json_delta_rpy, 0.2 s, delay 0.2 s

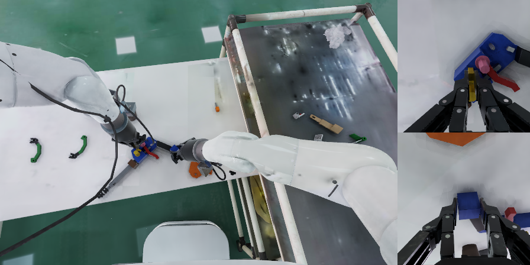R 324 51 20, 22 41 -89, -74 66 12, 30. L 334 203 56, -3 0 -100, 0 -100 0, 7. Camera 138 0 809, 32 -6 -95, -2 -100 5

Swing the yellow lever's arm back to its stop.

{"right": {"grip": 0.25}, "left": {"position": {"x": -1.9, "y": -2.8, "z": 0.0}, "rotation": {"roll": 0.2, "pitch": -1.0, "yaw": -8.0}, "grip": 0.00}}
